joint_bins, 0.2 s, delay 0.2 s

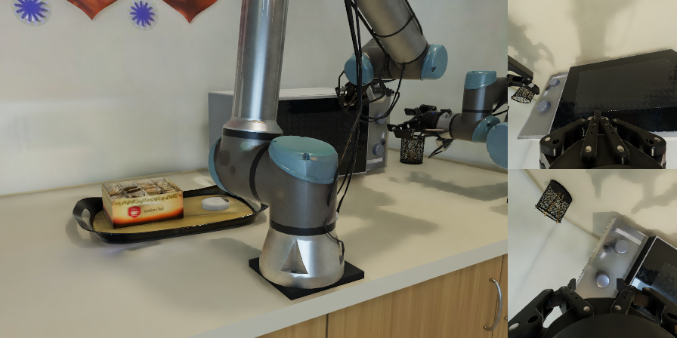R joints 83 -107 153 -47 -280 150, 429 -270 195, 100 7 -1, -6 87 -50, 87. L joints 14 -82 117 -152 -46 -53, 441 -63 245, 75 -15 -65, 20 98 0, 0. Camera -603 833 372, 85 -47 -23, -49 -87 0

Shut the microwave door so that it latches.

128 128 128 128 128 128 255 129 129 127 127 127 129 0
